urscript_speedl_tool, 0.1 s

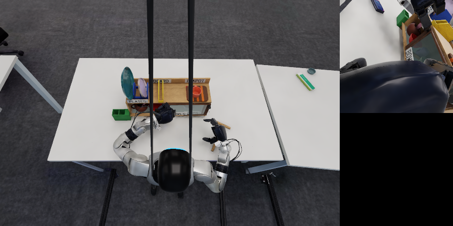R 207 902 370, -90 34 28, -1 -65 76, 94, tips -24 27 117, -28 136 118, -53 46 56. L -12 877 487, -7 47 88, 100 7 4, 37, tips 9 61 124, 14 113 123, 51 52 62. Camera 1049, 2 89 46, 100 -2 0

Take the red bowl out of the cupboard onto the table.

speedl(in_tool([0.000, 0.000, 0.000, 0.00, 0.00, 0.00]), a=5) # right
rq_move(0) # right
set_thumb([0.000, 0.000, 0.000]) # right
set_index([0.000, 0.000, 0.000]) # right
set_middle([0.000, 0.000, 0.000]) # right
speedl(in_tool([0.016, 0.004, -0.105, 0.00, 0.00, -0.04]), a=5) # left
rq_move(136) # left
set_thumb([0.000, 0.000, 0.000]) # left
set_index([0.000, 0.000, 0.000]) # left
set_middle([0.000, 0.000, 0.000]) # left
